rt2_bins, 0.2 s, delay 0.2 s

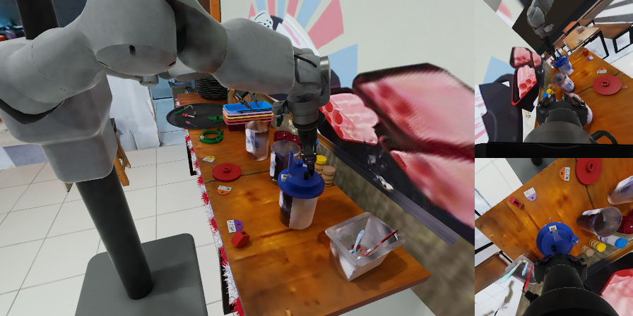R 641 -296 180, 26 0 -96, 51 85 14, 0. L 620 131 241, 29 -82 -50, -78 10 -62, 27. Camera 266 -771 590, 25 81 -53, 96 -29 -1

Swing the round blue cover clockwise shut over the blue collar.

0 126 128 128 128 128 128 255 128 128 128 128 128 128 179
